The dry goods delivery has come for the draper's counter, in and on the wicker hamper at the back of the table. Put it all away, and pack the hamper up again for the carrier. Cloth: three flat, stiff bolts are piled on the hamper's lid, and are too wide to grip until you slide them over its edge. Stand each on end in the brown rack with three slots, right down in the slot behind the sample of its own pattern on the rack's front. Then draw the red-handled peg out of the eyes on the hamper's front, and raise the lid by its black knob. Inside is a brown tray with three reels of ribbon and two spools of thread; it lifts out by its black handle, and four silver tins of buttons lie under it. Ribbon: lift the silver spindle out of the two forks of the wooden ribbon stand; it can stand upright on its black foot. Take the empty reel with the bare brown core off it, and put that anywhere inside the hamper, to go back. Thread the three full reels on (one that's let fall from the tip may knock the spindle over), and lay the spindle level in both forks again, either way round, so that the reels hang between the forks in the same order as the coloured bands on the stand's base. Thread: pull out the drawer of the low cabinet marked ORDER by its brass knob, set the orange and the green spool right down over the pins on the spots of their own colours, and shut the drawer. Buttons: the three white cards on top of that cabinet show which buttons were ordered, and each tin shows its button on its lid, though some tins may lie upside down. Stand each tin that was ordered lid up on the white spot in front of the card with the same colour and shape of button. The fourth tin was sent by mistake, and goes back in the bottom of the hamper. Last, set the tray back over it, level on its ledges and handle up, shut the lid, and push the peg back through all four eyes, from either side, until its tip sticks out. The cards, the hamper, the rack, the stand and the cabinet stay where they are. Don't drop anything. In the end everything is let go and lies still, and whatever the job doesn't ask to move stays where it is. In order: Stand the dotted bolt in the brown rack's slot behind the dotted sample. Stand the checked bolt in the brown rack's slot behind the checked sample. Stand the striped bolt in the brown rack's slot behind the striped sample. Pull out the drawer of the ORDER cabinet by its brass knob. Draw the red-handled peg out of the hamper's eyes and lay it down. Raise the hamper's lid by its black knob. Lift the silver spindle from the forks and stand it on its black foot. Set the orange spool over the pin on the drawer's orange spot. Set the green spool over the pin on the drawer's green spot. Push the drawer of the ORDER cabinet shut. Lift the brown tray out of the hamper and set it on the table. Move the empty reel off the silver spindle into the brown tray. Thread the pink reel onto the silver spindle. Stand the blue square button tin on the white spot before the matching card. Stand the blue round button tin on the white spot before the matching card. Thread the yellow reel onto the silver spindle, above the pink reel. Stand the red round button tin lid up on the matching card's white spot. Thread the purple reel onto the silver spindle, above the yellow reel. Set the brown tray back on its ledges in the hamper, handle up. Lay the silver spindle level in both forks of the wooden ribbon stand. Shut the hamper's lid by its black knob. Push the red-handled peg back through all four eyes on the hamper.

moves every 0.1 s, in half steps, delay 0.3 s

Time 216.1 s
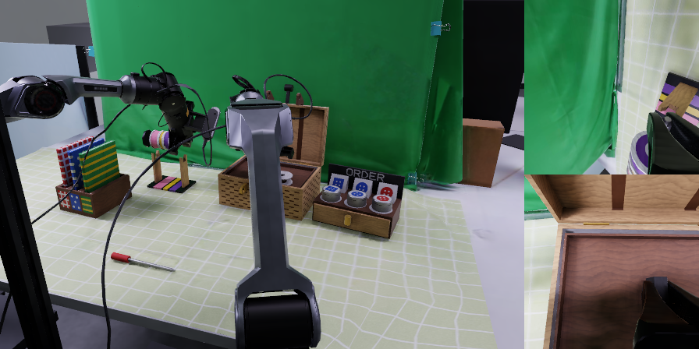C524 R503603493522584549592500460012 L451591510502573568474566430009

L499510506
L501512504
L501508504
L501502504
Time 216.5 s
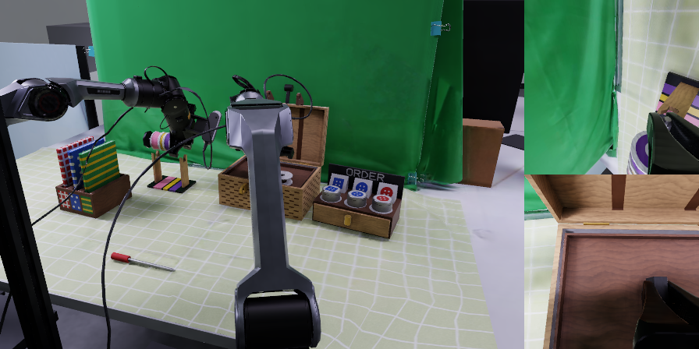C524 R503603493522584549592500460012 L451593510501573568472566430009

L501496504
L501494504
L502492506
L501492504
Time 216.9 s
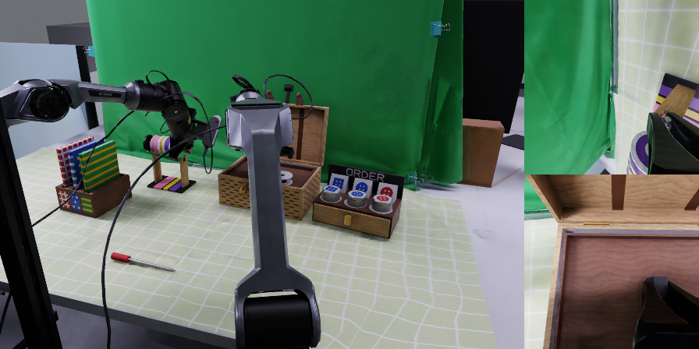C524 R503603493522584549592500460012 L451595510501573568472565430009

L501492504
L499494503
L499496503
L500496500
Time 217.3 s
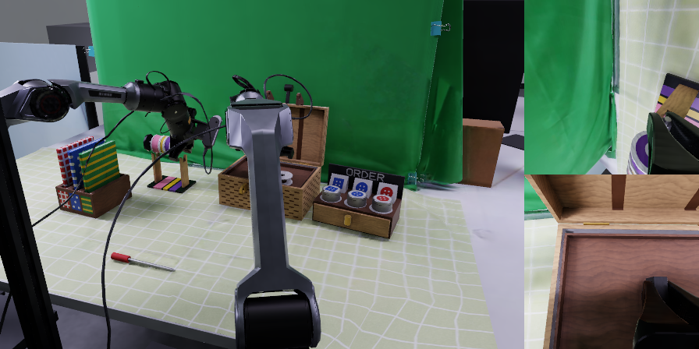C524 R503603493522584549592500460012 L451595511501573569471566431009

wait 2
R500500500500500500515 L501498502
R500500500500500500515
R500500500500500500512
hold
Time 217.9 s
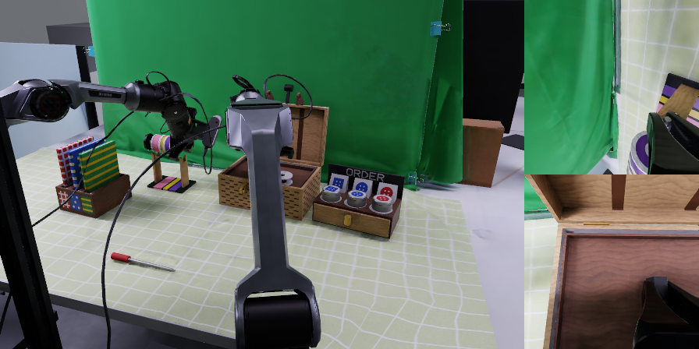C524 R503603493522584549592500460013 L451595511501572569471566431009

R499470498
R499440496
R499448496
R498436501509498496500 L501512502
